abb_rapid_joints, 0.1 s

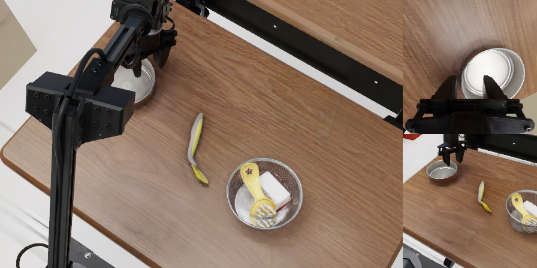R joints 18 37 -12 6 72 -48, 371 138 49, -16 5 -99, -88 44 16, 33. Camera 9 -200 866, 34 22 -91, 54 -84 0
MoveAbsJ [18.0,37.2,-12.2,6.3,71.9,-48.2], vmax, fine, tool0;
g_MoveTo 33.2;

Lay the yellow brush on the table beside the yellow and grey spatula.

MoveAbsJ [17.9,33.7,-14.8,5.8,75.9,-48.1], vmax, fine, tool0;
g_MoveTo 34.3;
